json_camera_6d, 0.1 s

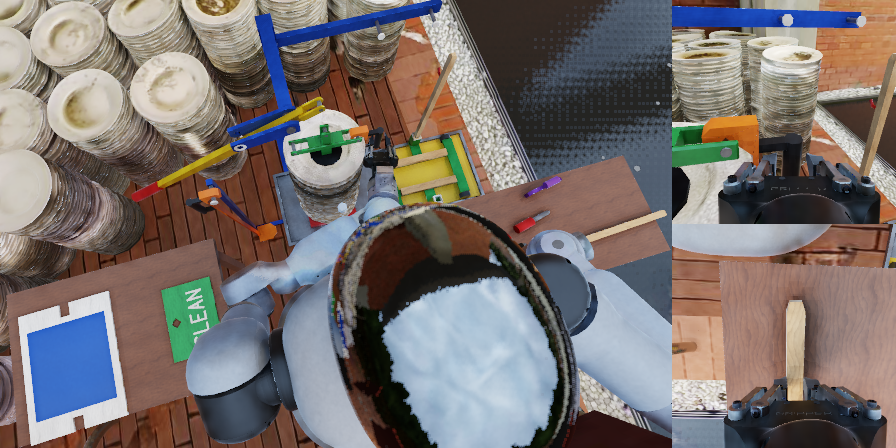R 473 108 984, 21 16 96, -32 -92 22, 18. L 122 -250 1046, 3 -81 59, 100 1 -3, 34. Camera 1474, 0 -23 -97
{"right": {"position": [0.473, 0.108, 0.984], "rotation": [-0.924, 0.353, 0.145, -0.318, -0.922, 0.221], "gripper": 0.018}, "left": {"position": [0.122, -0.250, 1.046], "rotation": [-0.014, -0.592, -0.806, 1.000, 0.013, -0.027], "gripper": 0.034}}

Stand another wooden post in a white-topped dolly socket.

{"right": {"position": [0.474, 0.098, 0.957], "rotation": [-0.923, 0.354, 0.153, -0.319, -0.924, 0.212], "gripper": 0.000}, "left": {"position": [0.120, -0.230, 1.030], "rotation": [0.011, -0.592, -0.806, 0.996, 0.078, -0.043], "gripper": 0.034}}
